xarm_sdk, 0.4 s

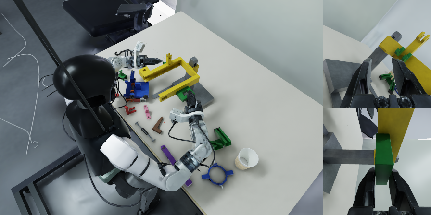R 337 -89 197, 54 84 0, 0 1 100, 16. L 371 134 182, 66 -73 17, -63 -40 67, 30. Camera -35 -357 824, 34 40 -85, 76 -65 0
right.set_servo_cartesian([337.4, -89.4, 196.8, 90.3, 0.1, 147.1])
right.set_gripper_position(163)
left.set_servo_cartesian([371.4, 134.3, 182.3, 75.3, -46.6, 52.6])
left.set_gripper_position(310)

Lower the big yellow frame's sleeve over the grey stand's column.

right.set_servo_cartesian([337.7, -90.7, 195.4, 90.5, 0.0, 146.5])
right.set_gripper_position(271)
left.set_gripper_position(317)
